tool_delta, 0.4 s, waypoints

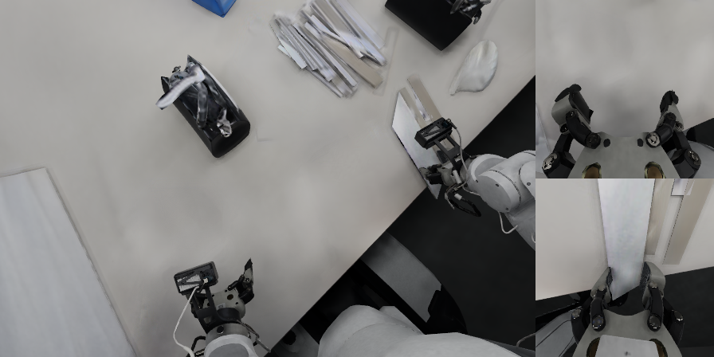R 397 840 87, -14 97 22, 86 1 51, 51. L -102 736 -146, -21 79 58, 94 0 34, 119. Camera 853, 0 100 7, 100 0 0

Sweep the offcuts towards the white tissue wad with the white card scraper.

R498525499500499499499 L500500500500500500501
